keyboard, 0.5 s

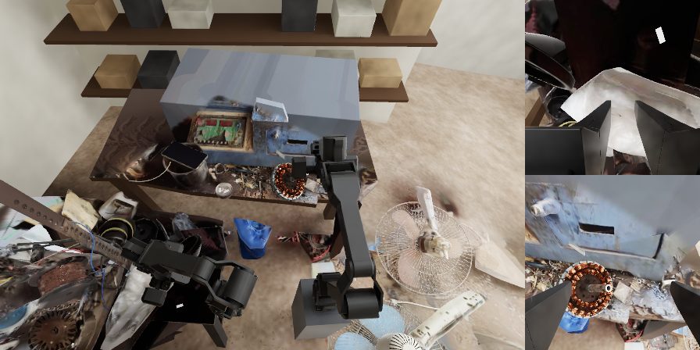R 157 702 533, -5 64 77, 100 1 5, 86. L -338 931 247, -21 98 4, -19 0 -98, 20. Camera 981, -2 82 57, 100 3 0

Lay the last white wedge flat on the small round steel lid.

L> d29 f17 s55 q11 l2 x1
